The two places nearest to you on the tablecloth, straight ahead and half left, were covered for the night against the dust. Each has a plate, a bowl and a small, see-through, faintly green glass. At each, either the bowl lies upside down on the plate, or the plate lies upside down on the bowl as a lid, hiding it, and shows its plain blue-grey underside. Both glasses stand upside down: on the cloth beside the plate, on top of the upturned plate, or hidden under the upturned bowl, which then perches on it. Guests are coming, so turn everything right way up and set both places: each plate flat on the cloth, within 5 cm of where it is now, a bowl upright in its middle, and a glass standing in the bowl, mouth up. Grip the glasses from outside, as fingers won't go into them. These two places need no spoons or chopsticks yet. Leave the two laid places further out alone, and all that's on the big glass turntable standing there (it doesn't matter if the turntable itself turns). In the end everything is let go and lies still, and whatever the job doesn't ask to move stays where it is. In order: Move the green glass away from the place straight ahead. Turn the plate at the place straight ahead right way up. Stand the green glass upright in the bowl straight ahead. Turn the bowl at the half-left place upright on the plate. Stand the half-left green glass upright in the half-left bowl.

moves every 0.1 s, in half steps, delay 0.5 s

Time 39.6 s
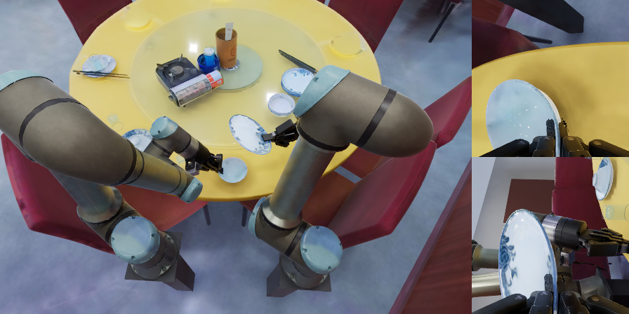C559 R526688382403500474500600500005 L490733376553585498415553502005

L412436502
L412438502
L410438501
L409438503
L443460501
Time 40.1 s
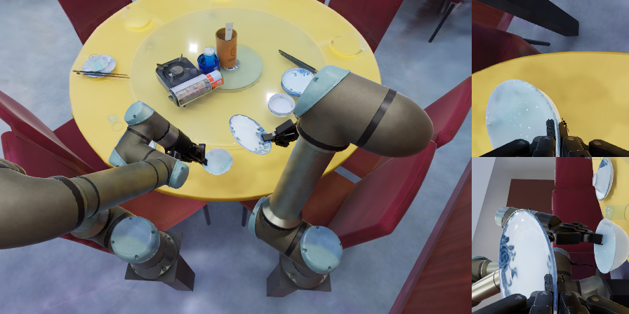C559 R526688382403500474500600500005 L472716376553585499415553502005

L476484502
hold
hold
hold
R500504500
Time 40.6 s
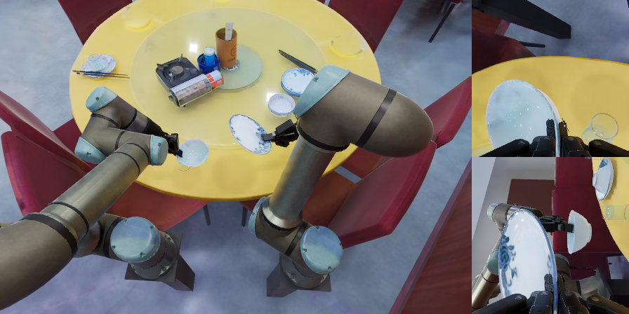C559 R526688382403500474500600500005 L453702377553585499415553502005

R497516498501500496495
R492536494503498490495
R485554490505496484495
R481568488506494479495
R481578488506496477495
R481586488507496472495
R482590491508498471495
R482590494509498469495
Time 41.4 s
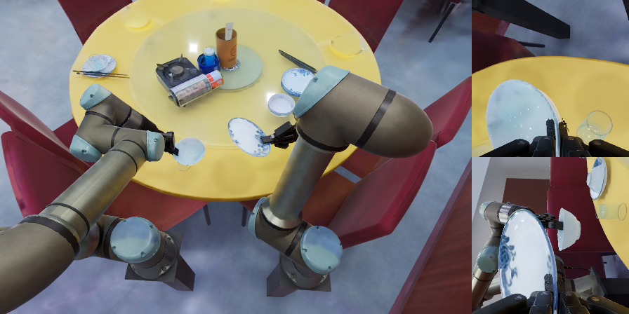C559 R525693381404506473505600501005 L453702377553585499415553502005

R482588496511500470495
R486582499511500470495
R486576502512502471495
R489566504511504473495
R489556504511504476495
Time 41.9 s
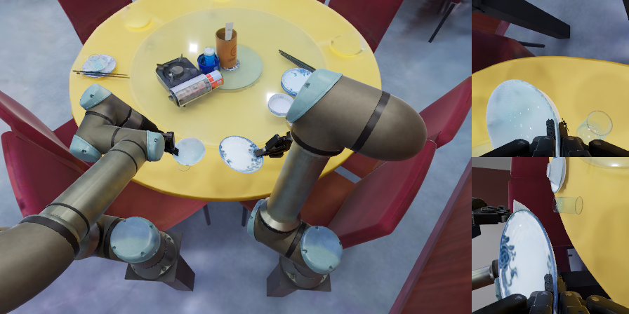C559 R521713379408528472527596507005 L453702377553585499415553502005

R492546504509504479495
R493536505508504483495
R496526505507504488495
R498514503505502494495
R499506502
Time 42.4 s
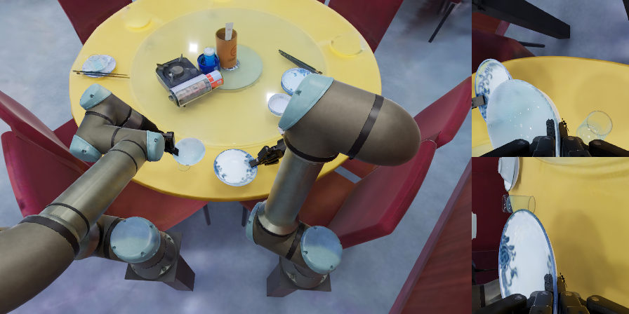C559 R518729379416550477547587515005 L453702377553585499415553502005

hold
hold
hold
hold
R500508500502500501495
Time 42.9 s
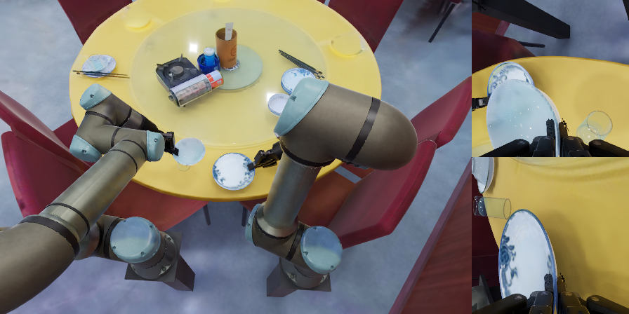C559 R517735380420558481555582518005 L453702377553585499415553502005

R503516500503500505495
R503520500503500505495
R503522500
R500518500
R498516499
R500508500
R500506500
hold
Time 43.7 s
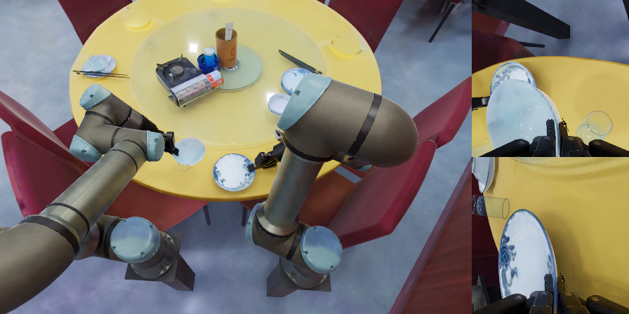C559 R518738380419556482553582519005 L453702377553585499415553502005

hold
R498500499500502500514
R497498500500502500510
R497496500500500500510
R499496502
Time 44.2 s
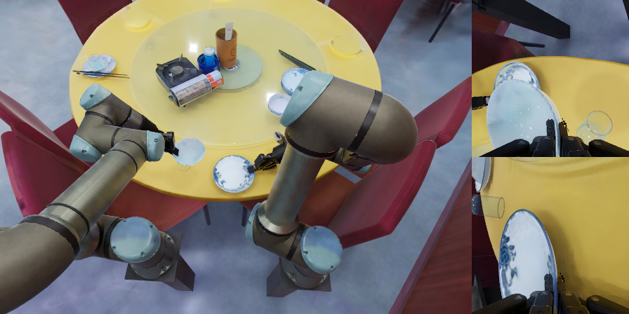C559 R518740380419556482553583519005 L453702377553585499415553502005

R523480506
R550466511
R568436517506506492540
R565422518511512486540
R564408519515516481540
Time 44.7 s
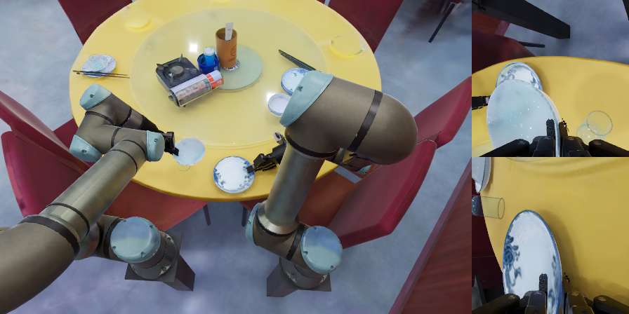C559 R517740380419556482553583519015 L453702377553585499415553502005

R565410518515514481540
R565410518515514481540
R564408519515514481530
R541442512537482488516
R518474506558450494500
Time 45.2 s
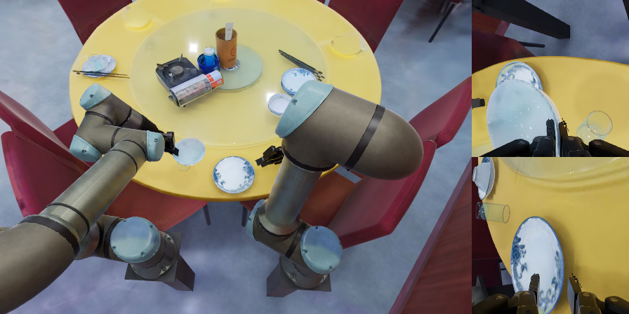C559 R531724383423563491561577520051 L453702377553585499415553502005

R501500498575424498500
R500500500575426498500
R502500501575426498500
R500500500574426500500
R500498500574424500500
